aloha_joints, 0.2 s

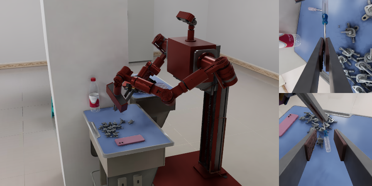R joints 133 -94 20 113 2 -92 -120, 416 -44 122, 69 41 -60, 41 -90 -14, 30. L joints -147 -100 139 -58 -65 80 115, 485 0 96, -10 -60 -79, -30 77 -55, 3. Camera 943 1677 830, -32 -88 -34, -94 34 0
[-2.559, -1.742, 2.421, -1.013, -1.132, 1.389, 2.014, 0.03, 2.318, -1.635, 0.345, 1.979, 0.028, -1.614, -2.099, 0.32]

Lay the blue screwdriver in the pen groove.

[-2.534, -1.689, 2.418, -1.101, -1.064, 1.338, 1.781, 0.00, 2.306, -1.642, 0.354, 1.976, 0.030, -1.621, -2.110, 0.32]
